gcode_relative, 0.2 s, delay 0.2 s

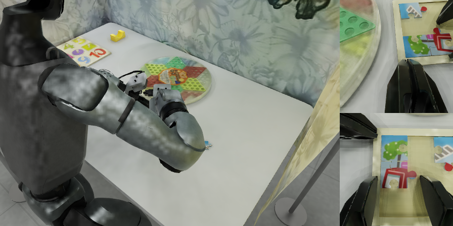R 253 -85 16, 43 37 -82, 63 -77 -2, 44. L 273 -23 13, 45 -69 -56, -84 -54 -1, 0. Camera -156 -451 579, 55 46 -70, 64 -77 0

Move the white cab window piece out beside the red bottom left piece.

T1 G91 G1 X0.5 Y-0.4 Z-0.9 A0.3 B0.4 C-0.2 S37.7
